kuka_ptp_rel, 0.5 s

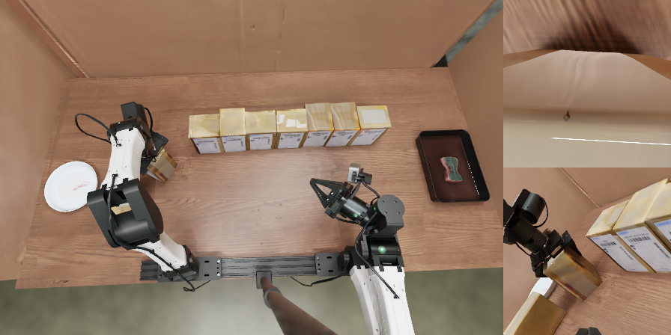R joints -2 25 16 -2 -55 36, 211 -122 244, 63 77 -9, 51 -49 -71, 0. L joints 15 108 81 -56 -12 -46, 358 384 95, 8 22 -97, 88 -47 -3, 93. Camera 34 43 908, 32 0 -95, -3 -100 -1

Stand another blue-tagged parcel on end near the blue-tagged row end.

L: PTP_REL {A1 0.08, A2 0.03, A3 -0.07, A4 0.16, A5 0.03, A6 0.07}
